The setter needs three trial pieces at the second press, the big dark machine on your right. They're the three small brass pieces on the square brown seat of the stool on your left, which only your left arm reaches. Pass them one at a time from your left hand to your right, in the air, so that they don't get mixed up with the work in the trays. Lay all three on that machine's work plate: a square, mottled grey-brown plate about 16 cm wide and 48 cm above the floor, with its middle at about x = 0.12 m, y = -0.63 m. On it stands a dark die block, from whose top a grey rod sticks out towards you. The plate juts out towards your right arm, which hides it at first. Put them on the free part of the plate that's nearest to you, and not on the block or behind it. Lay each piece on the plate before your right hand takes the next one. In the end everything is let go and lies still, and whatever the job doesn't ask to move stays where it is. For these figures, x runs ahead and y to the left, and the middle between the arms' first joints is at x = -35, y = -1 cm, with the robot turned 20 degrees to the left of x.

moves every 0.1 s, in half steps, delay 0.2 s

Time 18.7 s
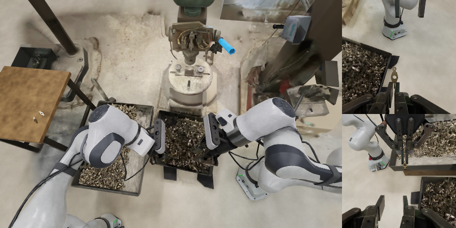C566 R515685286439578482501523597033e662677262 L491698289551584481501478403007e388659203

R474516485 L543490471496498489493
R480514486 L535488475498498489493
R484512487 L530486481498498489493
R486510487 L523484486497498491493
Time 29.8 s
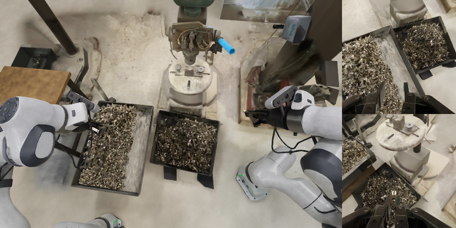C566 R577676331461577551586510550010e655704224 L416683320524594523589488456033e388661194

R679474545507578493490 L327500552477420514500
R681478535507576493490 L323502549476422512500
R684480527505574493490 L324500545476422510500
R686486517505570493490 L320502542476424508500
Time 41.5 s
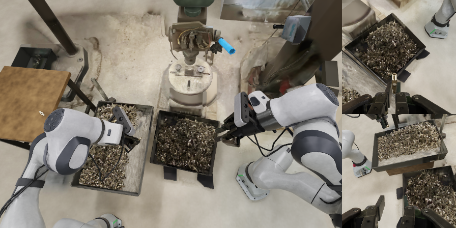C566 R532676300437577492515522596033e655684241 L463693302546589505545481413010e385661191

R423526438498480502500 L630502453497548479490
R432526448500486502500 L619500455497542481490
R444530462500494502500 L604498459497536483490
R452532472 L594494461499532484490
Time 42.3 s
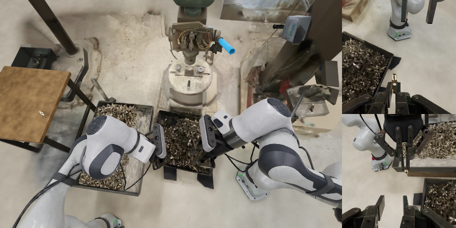C566 R512684284440578480499524597033e652678248 L492699286552584486511477403010e386660197

R489522502 L547486486498516487490
R493518503 L542486491498514487490
R497512506 L537484496498512487490
R499508506 L533484499498510489490
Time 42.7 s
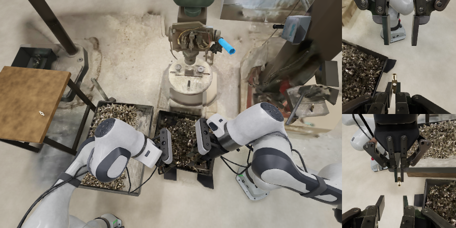C566 R510687283440578480499524597033e652677247 L496699282553583483505477403010e387660198

R501506506 L528484503498508489490
R501506506 L526484504498508489490
R501506506 L523482506498508489490
R501506506 L523482506498508489490
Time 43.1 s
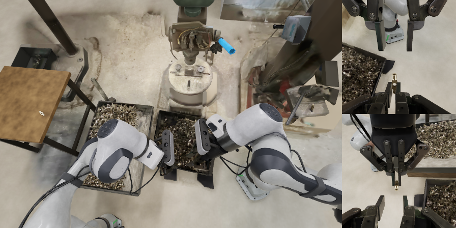C566 R509688283440578480499524597033e652677248 L497700281553583483504477403010e387660198

R503506505 L523482506498506489490
R506504503 L521482506498506489490
R508500501 L521482506498506489490
R508498501 L521482506498506489490
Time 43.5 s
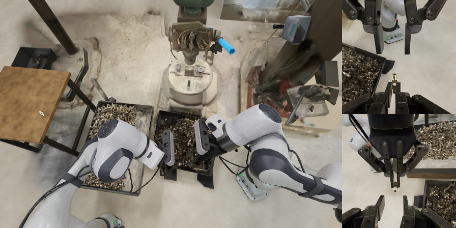C566 R509689284439577480499524597033e652677248 L498700281553583483504477403010e387660198

R508496501 L521482506498506489490
R506498499 L521482506498506489490
R506500499 L517484507497506491490
R506500499 L513488508499504496490
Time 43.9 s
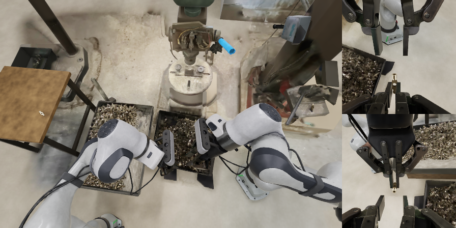C566 R509689284439576480499525597033e653677249 L499699281554582482503477403010e387660199

R506500499 L507490509
R506500501 L503490509
R506500501 L503490507
R506500501 L501490504
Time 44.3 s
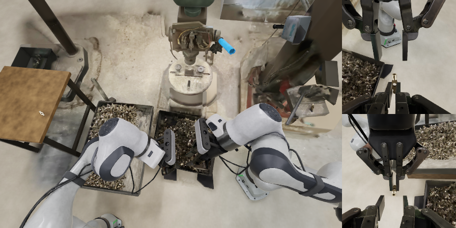C566 R509689284439576480499525597033e653677249 L500699281555581481501476403010e388660200

R504500501 L501492504
L499494504
L499494504
L499494504
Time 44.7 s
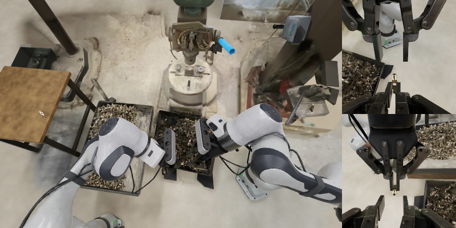C566 R509689284438576480499524597033e653678248 L501698281556581481501477403010e388660200

L499494504
L500494502
L500496502
L498496502
L498498502
L498498502
L498496502
L498496502
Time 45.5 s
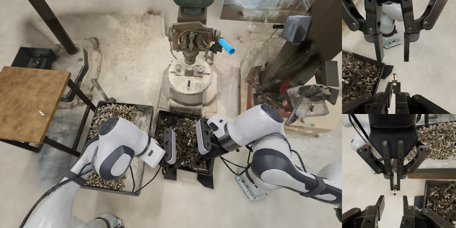C566 R510689283438576480500525597033e653678248 L501698282556581481501477403010e388660200

L498496502
L498498502
L496498501
L496498499
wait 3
R496506501
R492510499
R485518495
R479522494
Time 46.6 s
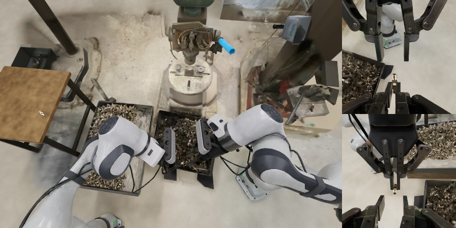C566 R509689284438576481500524597033e653678248 L500697282556581481501476403010e388660200

R481518495
R481516495
R481512495
R479512494
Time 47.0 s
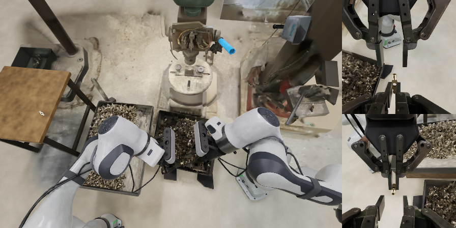C566 R508692283439577482500523597033e653678247 L500697282556581480500476403010e388660200

R479508492
R477510490
R475510490
R477506490493498503500
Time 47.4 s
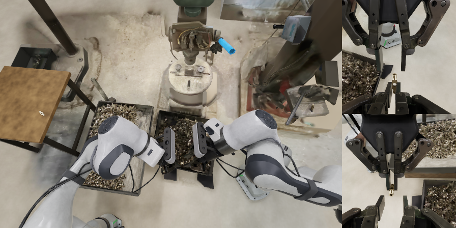C566 R507694283439577483501522598033e653678247 L500697281556581480500476403010e388660200

R477504490493498503500
R477502490493498503500
R480500488493496503500
R480498488493496503500
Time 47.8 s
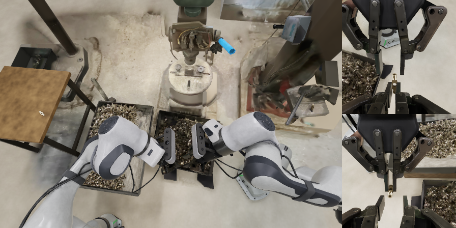C566 R506696283439577484502521598033e653678247 L500697281555581480500476403010e388660200

R482498489493496503500
R482496489493496503500
R482496489494496501500
R482496489494496501500
R482496489493496503500
R483496491491496503500
R483496491491496503500
R483496491493496503500
R483494491493496503500
R483494491493496503500
R483494491494496501500
R481494491494496501500
R482494489494496501500
R482494489494496501500
R482494489494496501500
R481492491494496501500
R481492491493496503500
R481492491494496501500
R483492491494496501500
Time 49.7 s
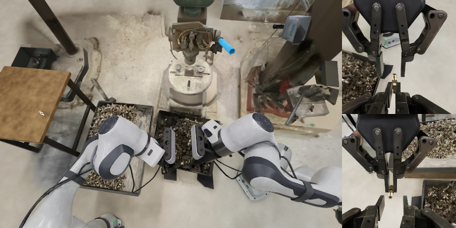C566 R506696283439577484502522598033e652678247 L500697281555581480500476403010e388660200

R485492491494496501500
R485492491496496501500
R485490491496496501500
R485490491496496501500
R485490491496496501500
R485490491496496501500
R485490491496496501500
R487490494
R489492496
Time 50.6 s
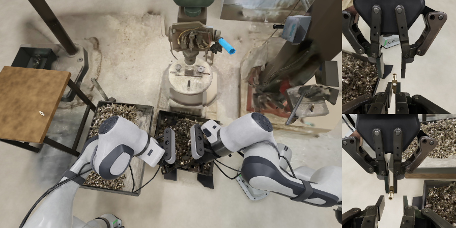C566 R505696282439577483501523597033e652678247 L500697281555581480500476403010e388660200

R492496499
R496498497
hold
hold
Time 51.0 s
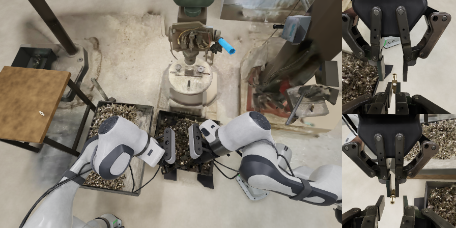C566 R504696282439577482501524597033e651677248 L500697281555581480500476403010e388660200

R500496498
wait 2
R500498498500498502466
R500500498500498502466
R500500500500498500466
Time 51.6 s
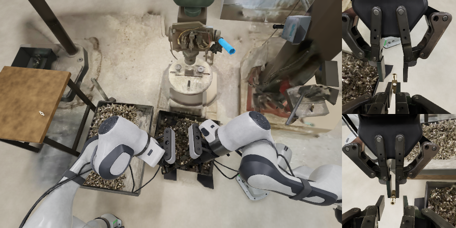C566 R503695282439577481501524597033e651677248 L500697281555581480500476403010e388660200

R502500500500498500482
R502500500500498500493
R502500500500498500493
R502500500500498500493
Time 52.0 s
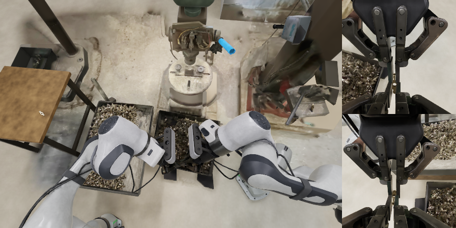C566 R503695282438576481500524597007e651677248 L500697281556581480500476403010e388660200

hold
hold
hold
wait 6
L500500500498500500514
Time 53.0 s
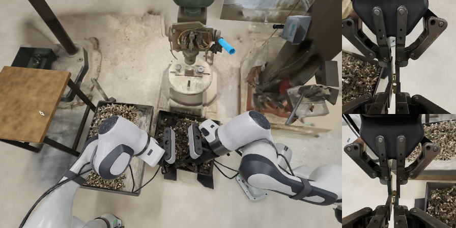C566 R503695282438576481500524597007e651676248 L500697282556581480501476403010e388660200

L500500500498500500514
L500500500498500500514
L500500500500500500506
hold
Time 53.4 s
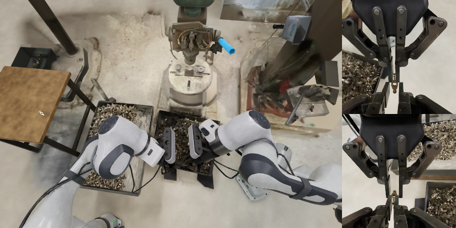C566 R504695282439576480499524597007e651676248 L500697282556581480501476403024e388660200

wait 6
R513492504 L485492506
R527482509 L472484511
R560468528502508500493 L436470530500504502500
R587456549504516501493 L405460543501508504500
R622450582508532501493 L367456567503514509500
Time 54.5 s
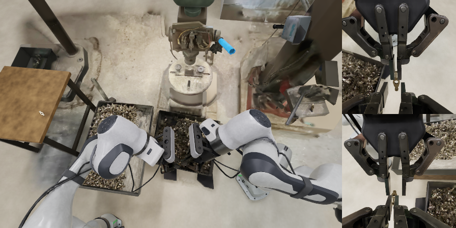C566 R505693282439576479499526597007e652677248 L498696283556581481501476403024e388659201

R647450604512546502493 L341460587506518513500
R660456619514558500493 L329470597507522517500
R664464621516564501493 L326478602509524520500
R664476619516568499493 L328486603508526522500
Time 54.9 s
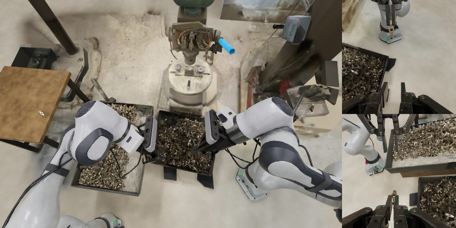C566 R521684296436576489513525596007e656683244 L478689293553582479495478403024e388659204

R663484617515572496493 L329490601510526524500
R666488611515574496493 L325492598512528526506
R666490607513576496493 L322494593512528526506
R670488598513576494493 L319494589512530526505
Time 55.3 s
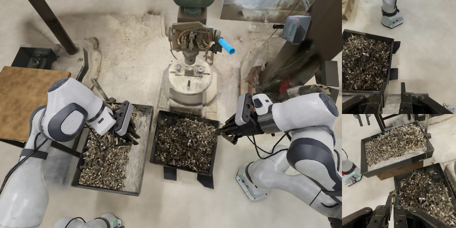C566 R544678313437576514542519589007e656693232 L452687308543587478484483403025e389659214

R673486590513576494493 L315496586512530526500
R677482579514578492493 L313498584514530527500
R681480571512578492493 L312498582514528525500
R684480562512576492493e432536448 L311500575514528525500
